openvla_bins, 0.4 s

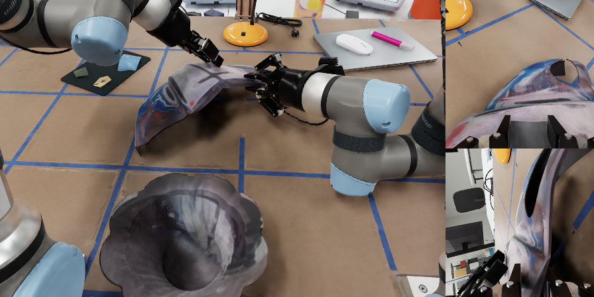R 63 -152 677, -61 -28 74, 14 88 45, 22. L -22 -211 716, 61 30 73, 62 39 -68, 39. Camera 481, -1 -68 -73

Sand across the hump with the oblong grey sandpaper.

128 128 128 128 128 128 1 122 130 123 135 136 123 0
